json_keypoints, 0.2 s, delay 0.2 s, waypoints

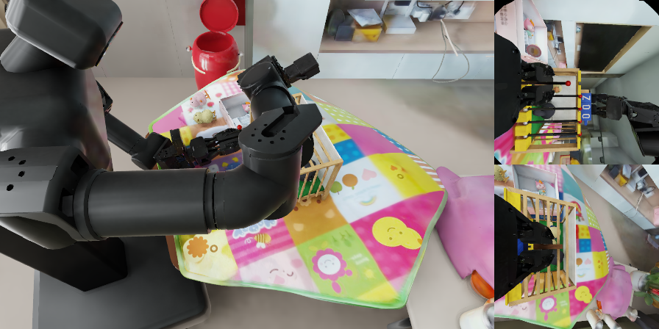R 524 20 253, 49 -2 -87, -4 -100 0, 12. L 382 118 146, 98 -4 17, -4 -100 0, 8. Camera 189 -481 915, 19 53 -83, 94 -34 0
{"right": {"points": [464.1, 21.7, 357.4, 524.1, 35.7, 253.1, 522.9, 3.5, 253.1]}, "left": {"points": [264.1, 122.4, 126.2, 381.8, 104.1, 146.5, 382.8, 131.9, 146.5]}}

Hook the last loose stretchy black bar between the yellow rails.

{"right": {"points": [462.5, 23.6, 357.5, 521.8, 31.3, 253.0, 521.1, 11.3, 253.0]}, "left": {"points": [291.4, 120.9, 125.9, 409.0, 105.7, 146.7, 409.9, 125.7, 146.8]}}
